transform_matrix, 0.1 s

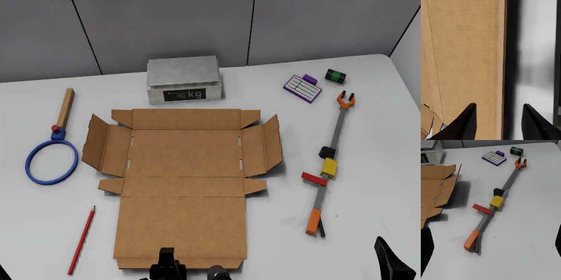R 109 -292 235, 89 -1 -45, -2 -100 -2, 100. L 137 41 69, 58 -6 -82, -81 8 -58, 36. Camera 12 -8 677, 54 -6 -84, -10 -99 0
right matrix: 0.450 -0.021 0.893 0.109 -0.024 -1.000 -0.011 -0.292 0.893 -0.017 -0.450 0.235; gripper: 0.100
left matrix: -0.100 -0.811 0.576 0.137 -0.995 0.081 -0.059 0.041 0.001 -0.579 -0.815 0.069; gripper: 0.036

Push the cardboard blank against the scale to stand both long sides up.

left matrix: -0.099 -0.808 0.581 0.137 -0.995 0.080 -0.059 0.039 0.001 -0.584 -0.812 0.068
